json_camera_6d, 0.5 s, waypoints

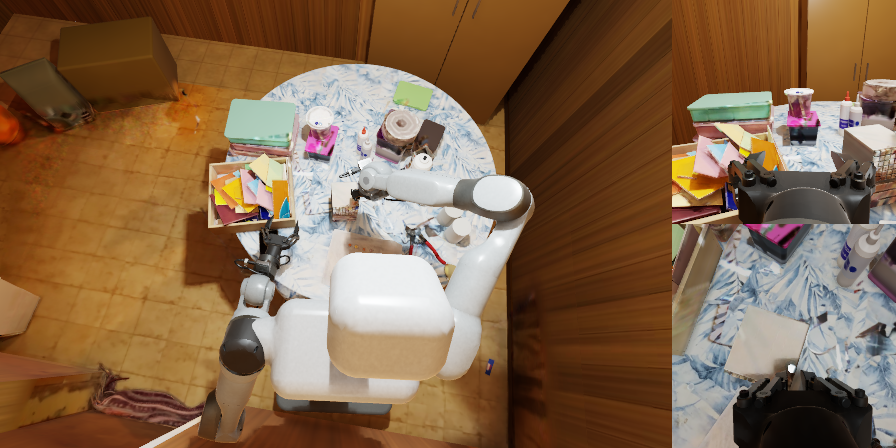R 84 -101 1277, -12 10 99, 92 -35 15, 20. L -179 -19 1213, 20 -80 57, 98 20 -5, 89. Camera 1338, 2 -34 -94
{"right": {"position": [0.084, -0.101, 1.277], "rotation": [-0.363, -0.930, 0.052, 0.925, -0.352, 0.145], "gripper": 0.020}, "left": {"position": [-0.179, -0.019, 1.213], "rotation": [0.072, -0.564, -0.823, 0.978, 0.203, -0.053], "gripper": 0.089}}

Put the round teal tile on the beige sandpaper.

{"right": {"position": [0.080, -0.100, 1.294], "rotation": [-0.366, -0.929, 0.054, 0.923, -0.355, 0.147], "gripper": 0.019}, "left": {"position": [-0.179, -0.019, 1.213], "rotation": [0.072, -0.564, -0.823, 0.978, 0.203, -0.053], "gripper": 0.089}}
